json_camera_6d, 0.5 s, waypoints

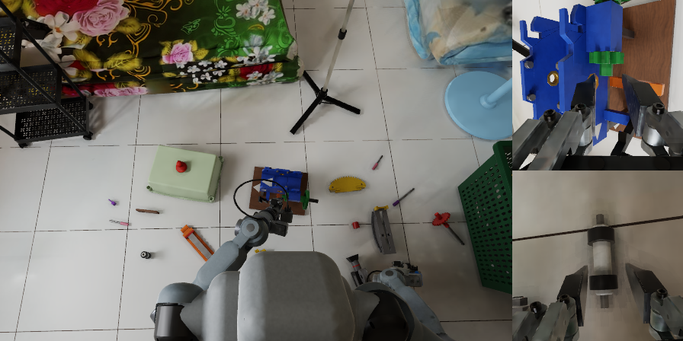R 608 410 1428, 48 7 87, 4 99 -10, 35. L 102 124 1360, 37 -26 89, -10 95 31, 23. Camera 1515, 0 -32 -95
{"right": {"position": [0.608, 0.410, 1.428], "rotation": [0.874, -0.083, -0.479, 0.039, 0.994, -0.101], "gripper": 0.035}, "left": {"position": [0.102, 0.124, 1.360], "rotation": [0.925, 0.200, -0.323, -0.096, 0.945, 0.312], "gripper": 0.023}}

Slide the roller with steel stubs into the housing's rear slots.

{"right": {"position": [0.619, 0.409, 1.444], "rotation": [0.872, -0.077, -0.483, 0.034, 0.995, -0.096], "gripper": 0.035}, "left": {"position": [0.102, 0.124, 1.361], "rotation": [0.925, 0.200, -0.322, -0.096, 0.945, 0.312], "gripper": 0.023}}
